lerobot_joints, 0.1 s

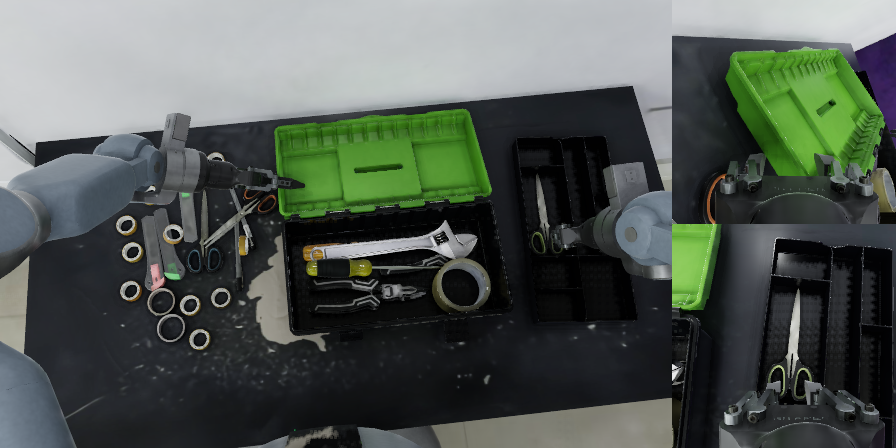R joints -91 -30 18 111 123 -21 13, 380 -436 72, 25 0 -97, 2 -100 0, 26. L joints 151 67 -61 -61 -135 20 50, 537 22 37, 0 -84 -54, -40 -50 77, 55. Camera 145 -18 1014, 30 -3 -95, -11 -99 0
{"right_j1.pos": -91.4, "right_j2.pos": -29.7, "right_j3.pos": 18.1, "right_j4.pos": 110.9, "right_j5.pos": 123.1, "right_j6.pos": -21.1, "right_j7.pos": 12.7, "right_grip.pos": 25, "left_j1.pos": 150.8, "left_j2.pos": 66.5, "left_j3.pos": -60.9, "left_j4.pos": -60.8, "left_j5.pos": -135.3, "left_j6.pos": 20.4, "left_j7.pos": 50.2, "left_grip.pos": 53}

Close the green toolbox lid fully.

{"right_j1.pos": -91.4, "right_j2.pos": -29.7, "right_j3.pos": 18.1, "right_j4.pos": 110.9, "right_j5.pos": 123.1, "right_j6.pos": -21.1, "right_j7.pos": 12.7, "right_grip.pos": 25, "left_j1.pos": 148.5, "left_j2.pos": 67.0, "left_j3.pos": -60.1, "left_j4.pos": -59.9, "left_j5.pos": -130.5, "left_j6.pos": 14.9, "left_j7.pos": 54.1, "left_grip.pos": 48}
